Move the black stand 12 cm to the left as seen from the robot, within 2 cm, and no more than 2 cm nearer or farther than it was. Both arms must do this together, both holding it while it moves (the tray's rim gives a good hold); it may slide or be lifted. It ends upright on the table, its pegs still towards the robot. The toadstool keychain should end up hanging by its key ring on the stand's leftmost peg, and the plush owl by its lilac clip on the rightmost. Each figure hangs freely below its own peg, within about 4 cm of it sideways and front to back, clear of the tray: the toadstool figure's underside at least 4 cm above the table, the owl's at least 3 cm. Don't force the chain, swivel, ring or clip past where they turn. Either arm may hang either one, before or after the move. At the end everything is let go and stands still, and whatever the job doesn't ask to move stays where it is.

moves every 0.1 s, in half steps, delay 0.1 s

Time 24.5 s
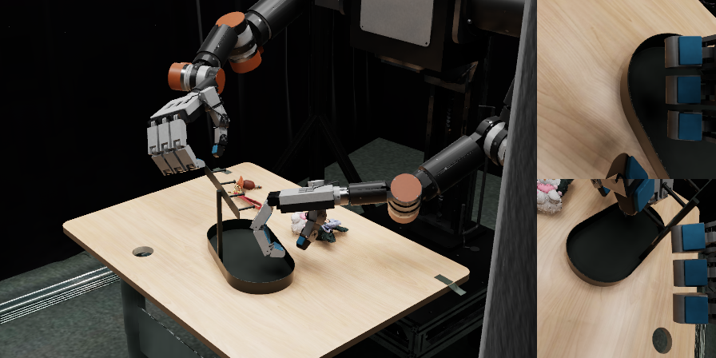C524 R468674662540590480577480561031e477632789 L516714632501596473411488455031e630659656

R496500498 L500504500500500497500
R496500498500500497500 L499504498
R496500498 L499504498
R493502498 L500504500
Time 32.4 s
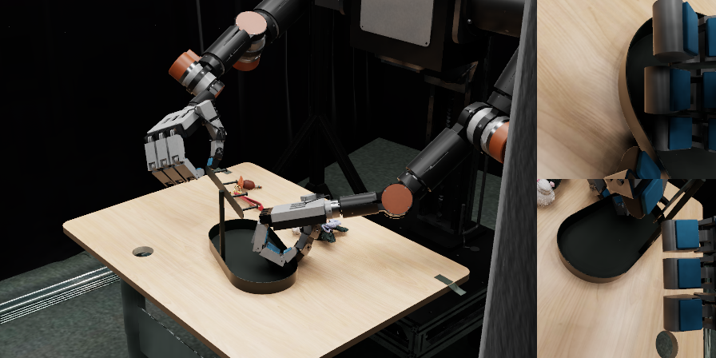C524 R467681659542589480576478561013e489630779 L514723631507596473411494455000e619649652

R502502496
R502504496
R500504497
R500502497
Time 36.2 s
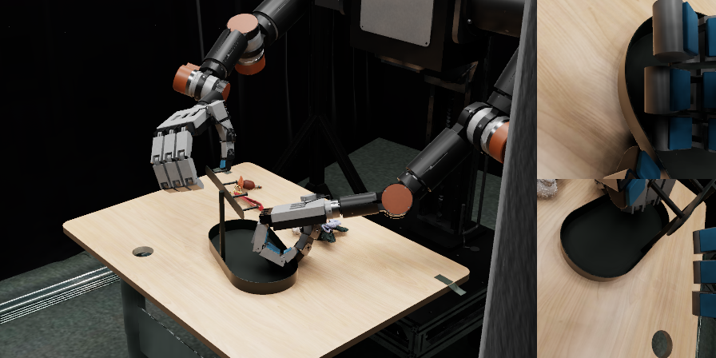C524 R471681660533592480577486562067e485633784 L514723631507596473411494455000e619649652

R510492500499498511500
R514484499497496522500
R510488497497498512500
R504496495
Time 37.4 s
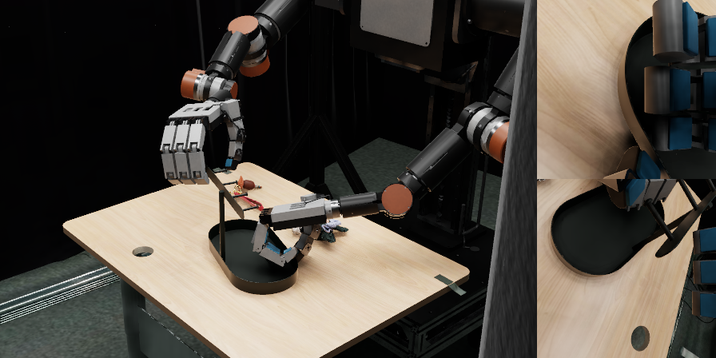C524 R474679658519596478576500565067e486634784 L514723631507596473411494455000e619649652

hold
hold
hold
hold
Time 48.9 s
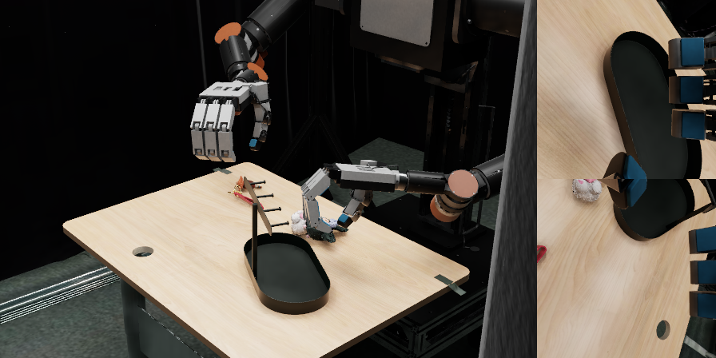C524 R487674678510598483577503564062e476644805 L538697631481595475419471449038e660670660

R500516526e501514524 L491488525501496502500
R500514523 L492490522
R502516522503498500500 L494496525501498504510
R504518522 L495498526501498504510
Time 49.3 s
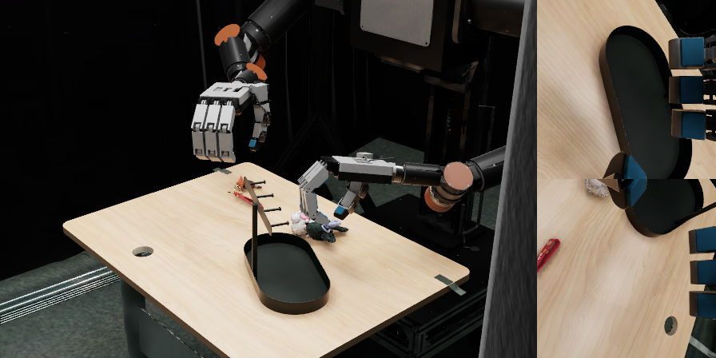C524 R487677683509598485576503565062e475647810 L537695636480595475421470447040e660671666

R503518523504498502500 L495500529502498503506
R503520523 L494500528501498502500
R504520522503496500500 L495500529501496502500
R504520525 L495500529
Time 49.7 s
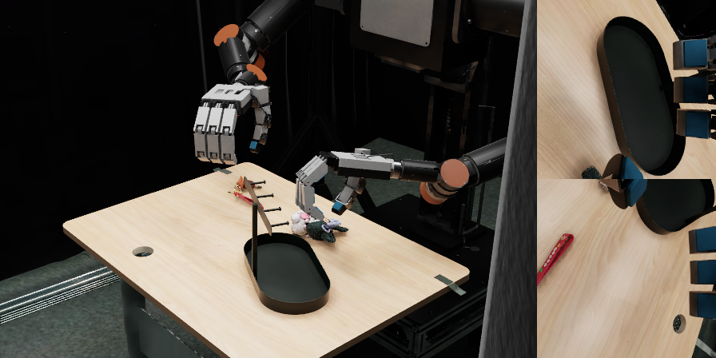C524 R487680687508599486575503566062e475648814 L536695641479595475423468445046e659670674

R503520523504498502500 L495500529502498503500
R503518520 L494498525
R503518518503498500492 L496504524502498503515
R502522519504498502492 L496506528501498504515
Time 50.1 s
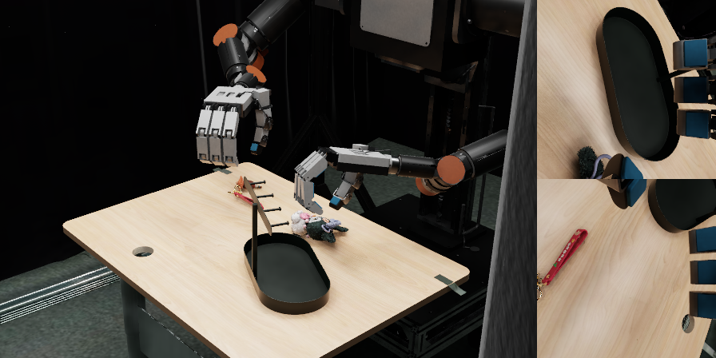C524 R487683692507599488574503567058e474648818 L535695647477594476425467443050e658669681

R500524520 L498508530501500502507e502496519
R503524520503498500500 L496508528501500502500e504496512
R503524520 L495508529
R502524519504500502500 L496508531502498503500
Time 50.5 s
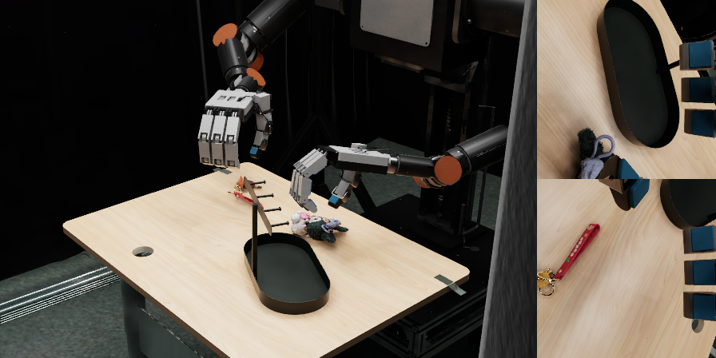C524 R488688696506599490573502568051e473649821 L534696652476594475426466442059e657667686

R500524520 L496506528
R503522518503498500500 L497506525e503498508
R499524516504498502493 L497506525500500503515e504498505
R499524516504500502493 L496508528501500504515
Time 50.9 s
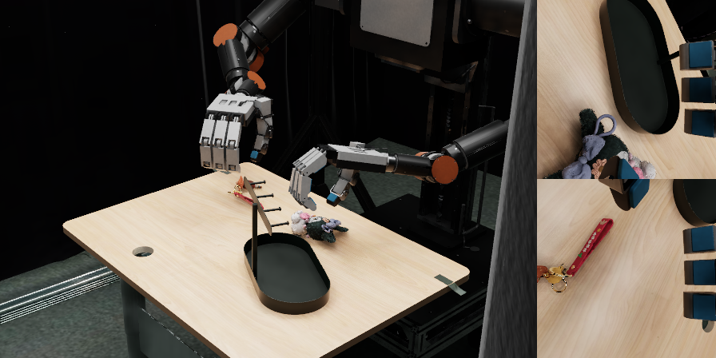C524 R487692699504600492573502569051e473650823 L534697658475594476427465441063e657666691

R499526516 L498510530502500503508
R499528516504500499500 L496508528
R498528517 L498508527500498503500
R499526516503500500500 L496508528
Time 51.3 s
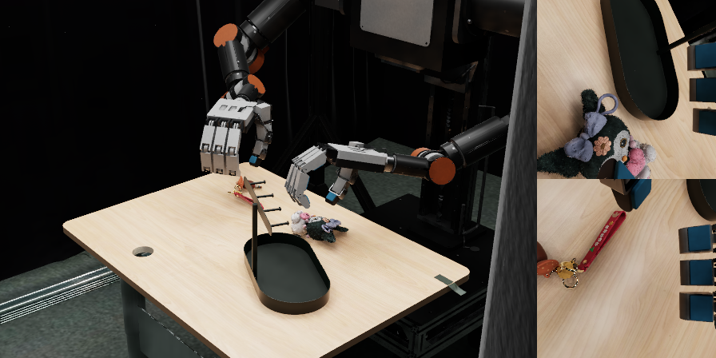C524 R487697702504600494573501568043e474650825 L534699664473593476428464440073e657664694

R497526515504502502500 L496510528e501498504
R498524514 L497508525501500502500e503500500
R500522513503500500491 L498502517
R500520513504500502491 L499500506
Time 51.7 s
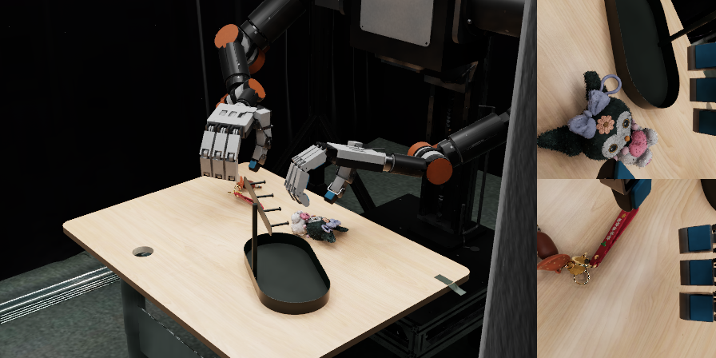C524 R486701705502600496573501568041e474651826 L533701669472593476429463440074e656663696

R500518510
R500518510
R499516508
R499514508503500500500
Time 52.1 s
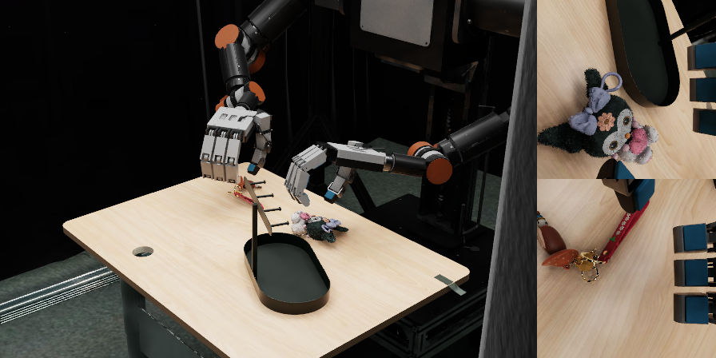C524 R486705707502600497574501568033e474651827 L533701669472593476429463440074e656663697

R499514508
R501514507
R499512506503500500500
R501510504
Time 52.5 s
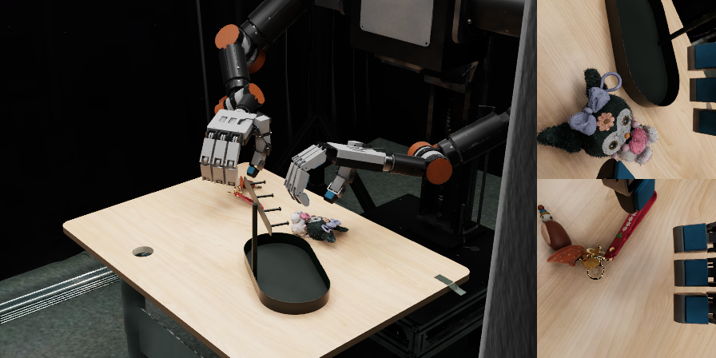C524 R485707708501600498574501568033e474651828 L533701669472593476429463440074e656663697

R501510504
R501510504
R501508504
R501508504503502500500
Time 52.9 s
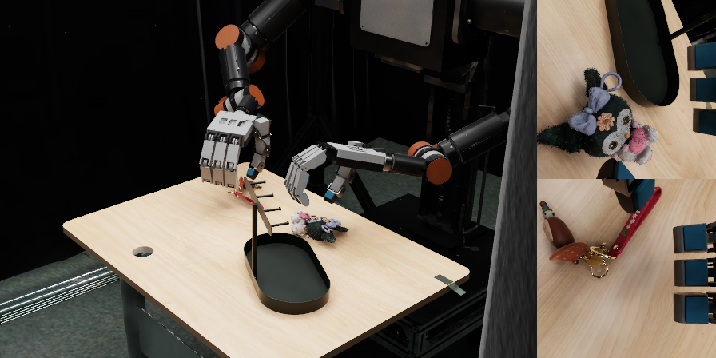C524 R485708709501600498574500568033e475651828 L533701669472593476429463440074e656663697

R501508504
R504506505
R501506504
R501506504
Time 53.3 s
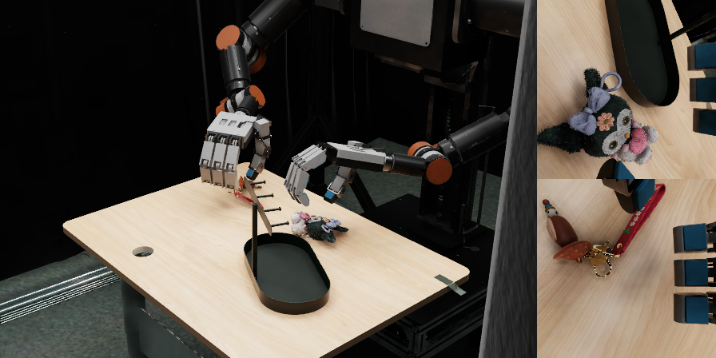C524 R485709710500600499574500567033e475652828 L533701669472593476429463440074e656663697

R501508504
R502508503
R500506503
R500506503
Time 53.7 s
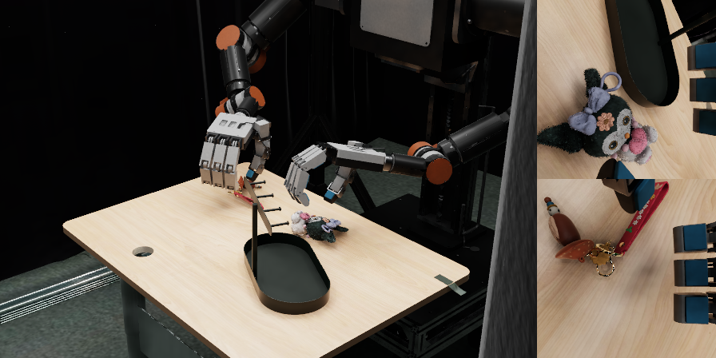C524 R485710710500600499574500567033e475652828 L533701669472593476429463440074e656663697

R501508504
R501508504
R502506503
R501504502
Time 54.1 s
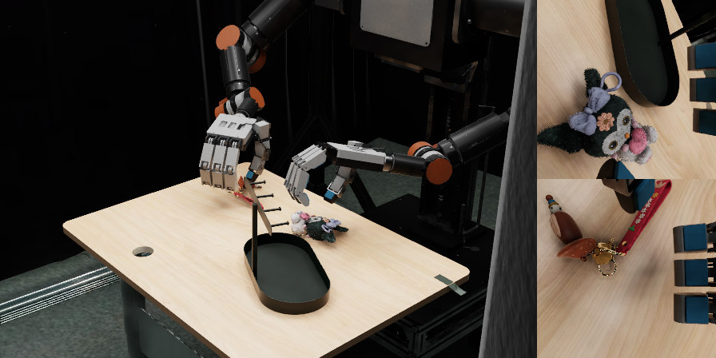C524 R485711711500600499574500567033e475652829 L533701669472593476429463440074e656663697

hold
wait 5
R502508499501498502500 L499512498500496500500
R502516496501496502500 L498524497500492500500
R502518496500494500500 L496528498501490502500
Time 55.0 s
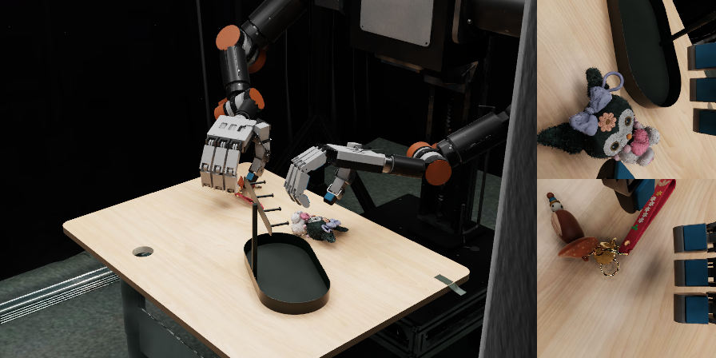C524 R485713711500600500574500568033e475652828 L533703669472593475431463438074e655663697

R502518496 L497526500501492502500
R500516497501496502500 L497522500502492499500
R503514498 L497518500500494500500
R500512497 L498516501
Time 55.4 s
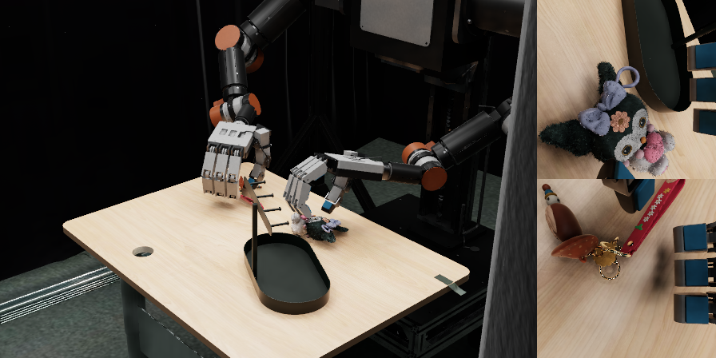C524 R486716710500600500571499570033e475651825 L533708669474593473435463434074e651661698

R500510497 L499518498
R500510500500498500500 L499516498
R500508500 L500514500500498500500
R500508500 L500514500
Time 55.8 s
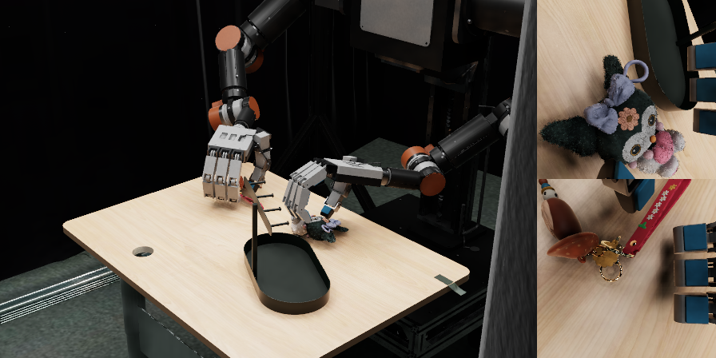C524 R486719710500600500571499571033e475651824 L532711669473593473435462434074e649662696

R502506499 L500512500
R502506499 L500510500
R500504500 L500506500
L499504498
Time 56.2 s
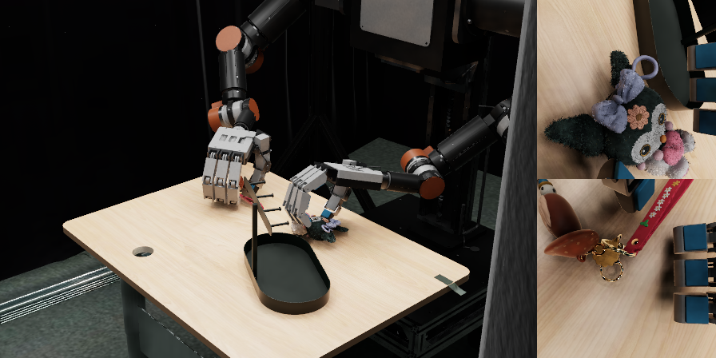C524 R486720710500600500571500571033e475651823 L532714669474593473436462433074e648662695

L502506499
L502508499
L500508500
L500506500
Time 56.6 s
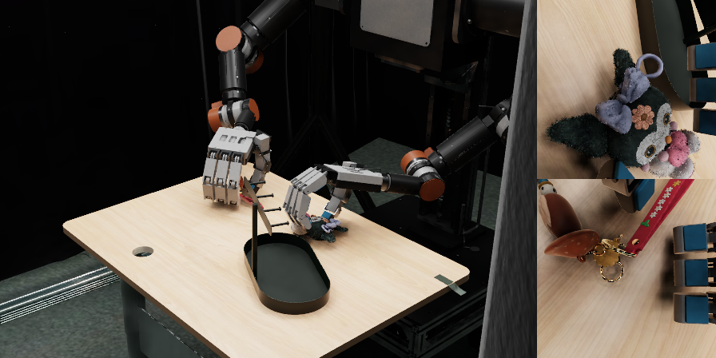C524 R486720710500600500571500571033e475651823 L532715669474593473436462433074e647662695

L500506500
L499506498
L499504498
L500504500
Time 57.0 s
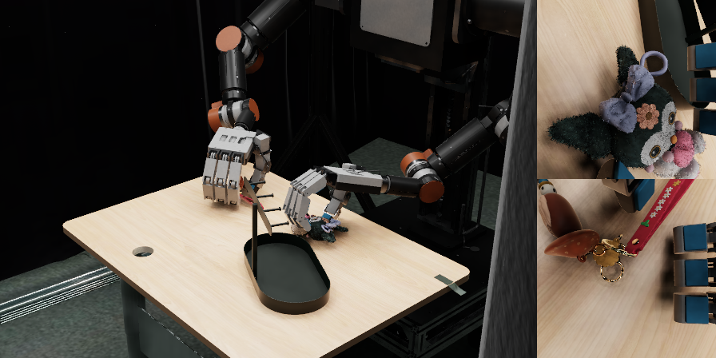C524 R486720710500600500571500571033e475651823 L532716669474593473436462433074e646662694

L500506500
L500506500
L502504499
L502504499
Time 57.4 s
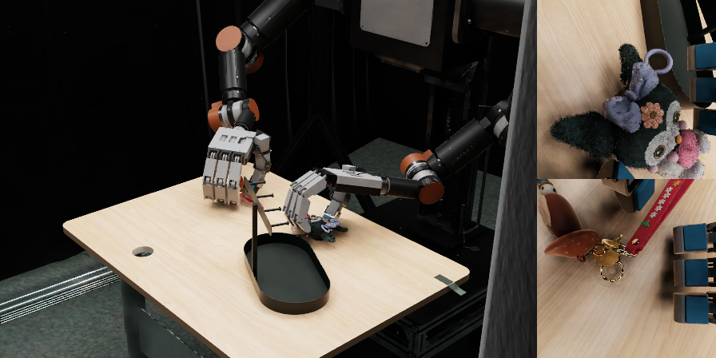C524 R486720710500600500571500571033e475651823 L532717669474593473436462433074e645662693

L500506500
L500506500
hold
hold
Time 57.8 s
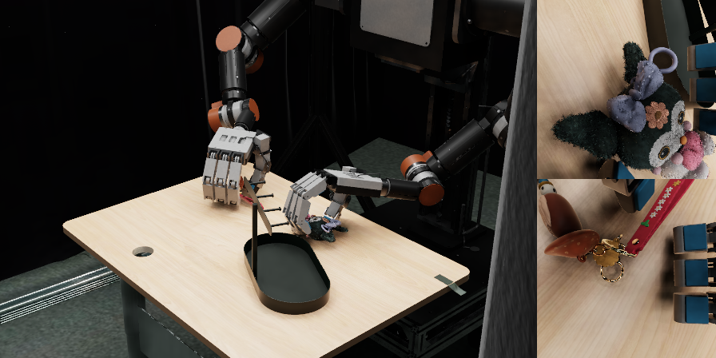C524 R486720710500600500571500571033e475651823 L532718669473593473436462433074e644662692

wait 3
R500502500
R500504500
R500504500
R500506500
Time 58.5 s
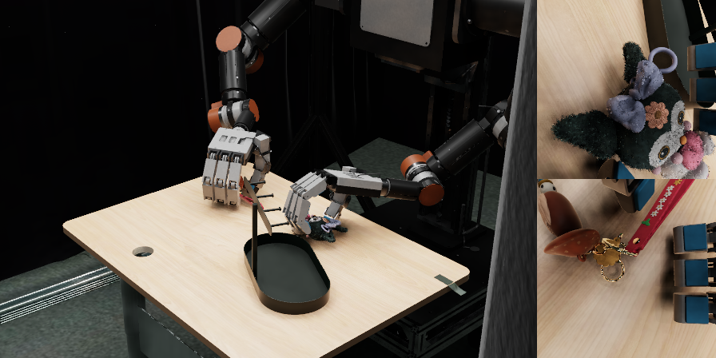C524 R485720710500600500571500571033e475651823 L532718669473593473436462433074e644662692

R500506500
R502504499
R502504499
R500506500
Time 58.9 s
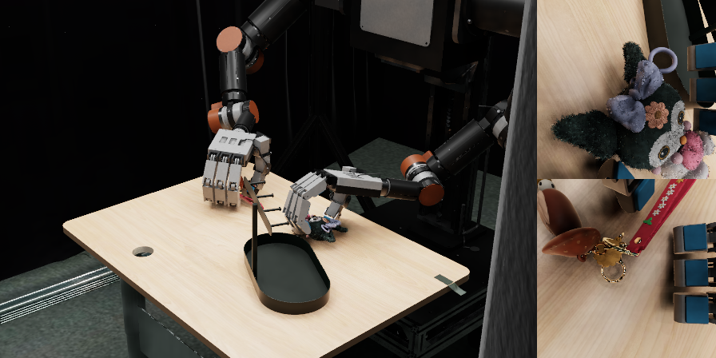C524 R486721709500600500571500571033e476651822 L532718669473593473436462433074e644662692

R500506500
R500504500
R500504500
R500504500
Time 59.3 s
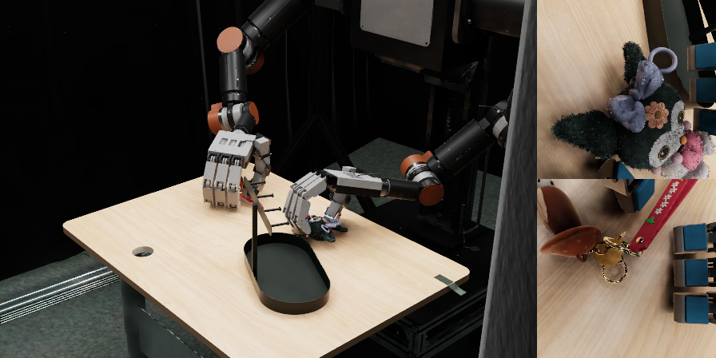C524 R486722709500600500571500571033e476652822 L532718669473593473436462433074e644662692

R500500500
hold
R500500500
hold
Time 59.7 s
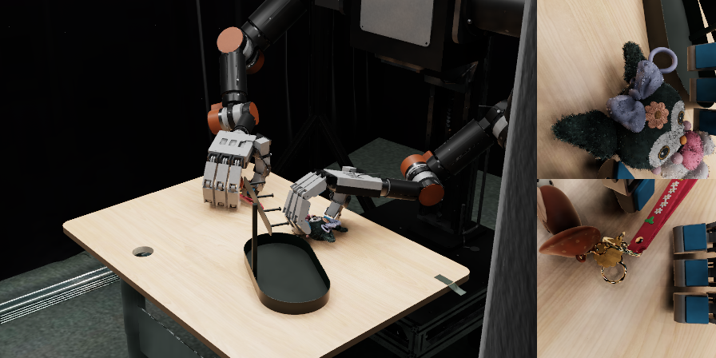C524 R486722709500600500571500571033e476652822 L532718669473593473436462433074e644662692

R500502500500500500487 L500498500500500500483
R500502500500500500487 L500496500500500500483
R500504500500500500491 L500498500500500500487
R500506500500500500493 L500500500500500500491
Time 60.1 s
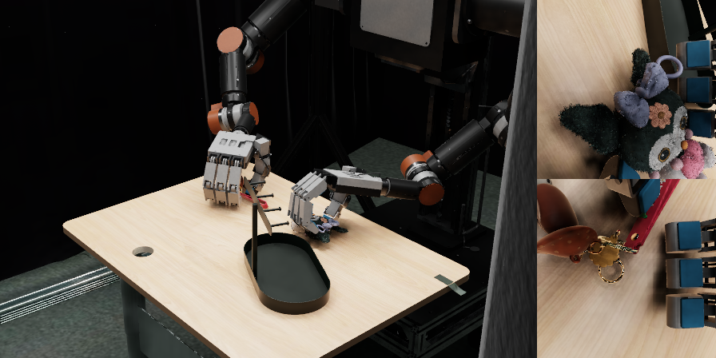C524 R485723709500600500571500571017e476652822 L532718669473593473436462433054e645662693

R500506500500500500492 L500502500500500500485
R500504500 L500500500500500500491
R500504500500500500496 L500500500500500500492
L500500500500500500495
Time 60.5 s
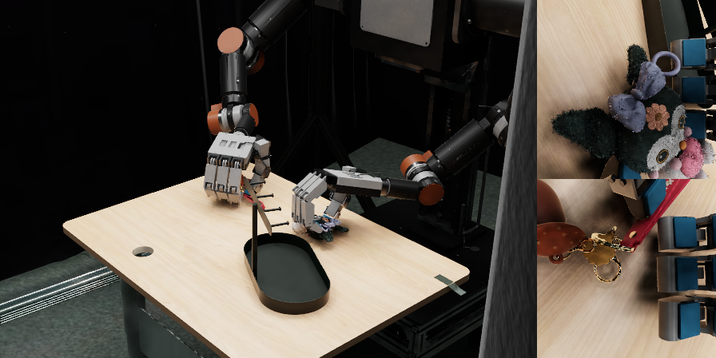C524 R485724709500600500571500571001e477652821 L532718669474593473436462433043e645662692

L500500500500500500488
L500500500500500500488
L500500500500500500488
hold
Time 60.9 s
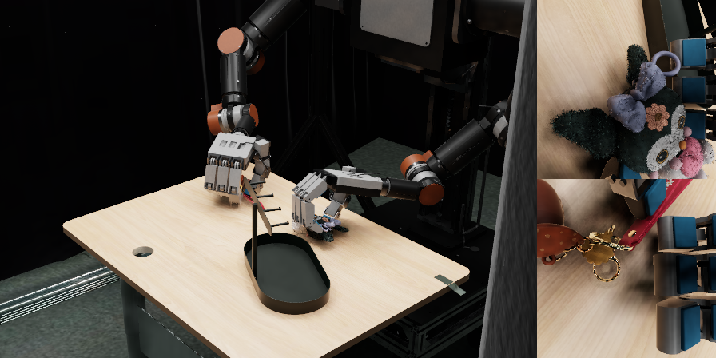C524 R485724709500600500571500571000e477652821 L532718669474593473436462433043e645662692

hold
R500498500
R500494500 L500498500
R500488500 L501484502
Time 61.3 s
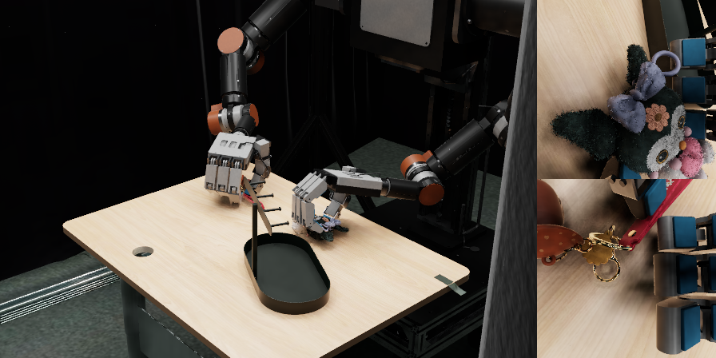C524 R486723709500600500570500571000e476652821 L532718669474593473436462433042e645662693

R500480500 L502470503
R500484500 L505474504
R499492498 L504484502
R499494498 L501488502
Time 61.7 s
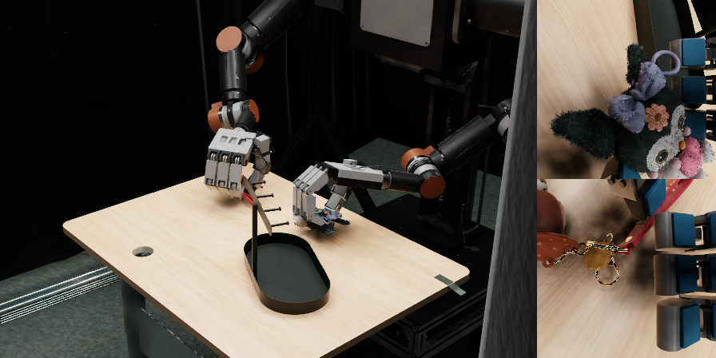C524 R486721709500600500571500571000e475651823 L533713669473593473436462433042e648662696

R500494500 L501488502
R498494501 L501488502
R498496501 L501490502
R500496500 L501490502
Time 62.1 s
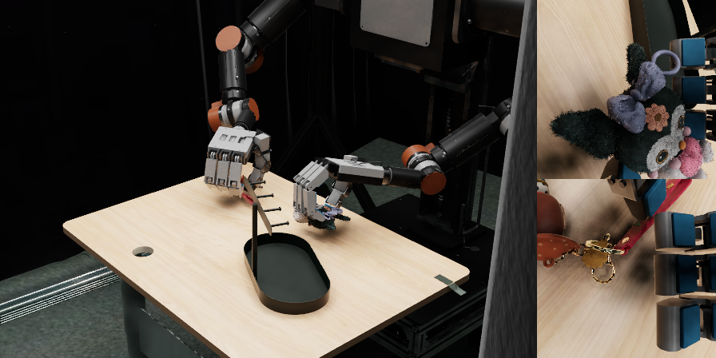C524 R486719709500600500571500571000e475651823 L533711669474593473436462433042e650661697

R500496500 L500492500
R500496500 L500492500
L501492502
R500498500 L501494502
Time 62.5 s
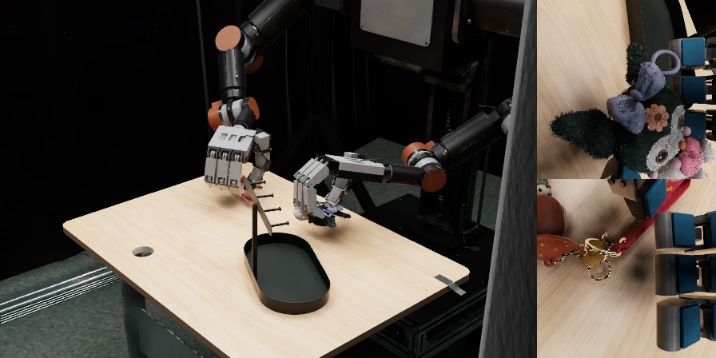C524 R486719709500600500571500571000e475651823 L533709669474593473436462433042e651661698

R500496500 L500496500
L500496500
L500494500
R499498498 L501494502
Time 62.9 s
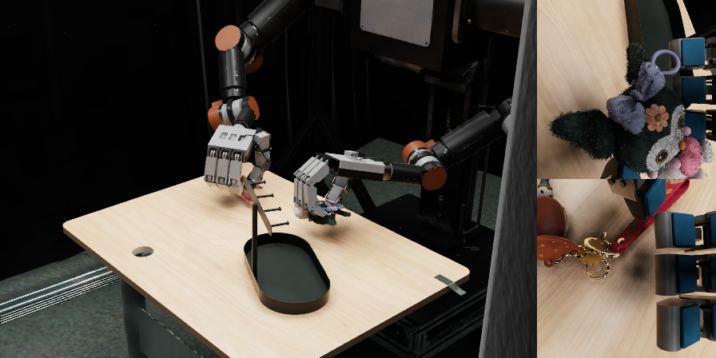C524 R486718709500600500571500571000e475651824 L533708669474593473436462433042e652661699

R499496498 L501496502
L500496500
L500494500
R500498500 L500494500
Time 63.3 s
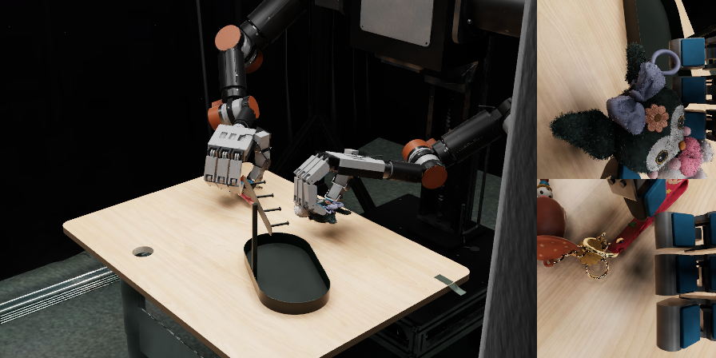C524 R486718709500600500571500571000e475651824 L533707670474593473436462433042e652661699

R500496500 L502496499
L503496500
L501496502
hold
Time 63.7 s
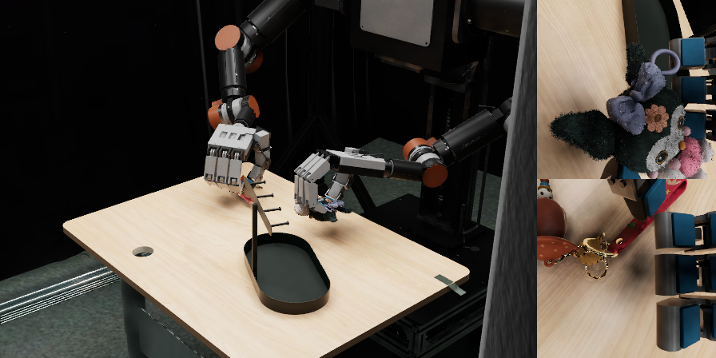C524 R486718709500600500571500571000e475651824 L534706670473593473436462433042e653661700

hold
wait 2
R498500504500510500518
R498500507500522500518
R503500508500526497525
